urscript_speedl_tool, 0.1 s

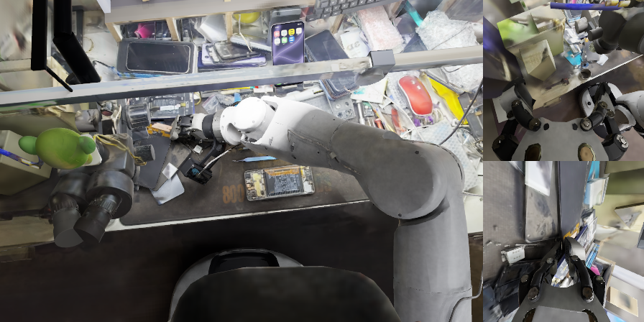R -161 814 268, -81 58 11, -56 -81 17, 6. L -451 566 30, 25 60 76, 95 0 -31, 120. Camera 836, 0 97 23, 100 0 0

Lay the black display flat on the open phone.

speedl(in_tool([-0.001, 0.002, -0.005, 0.00, 0.00, 0.00]), a=5) # right
rq_move(255) # right
speedl(in_tool([0.000, 0.000, 0.000, 0.00, 0.00, 0.00]), a=5) # left
rq_move(0) # left
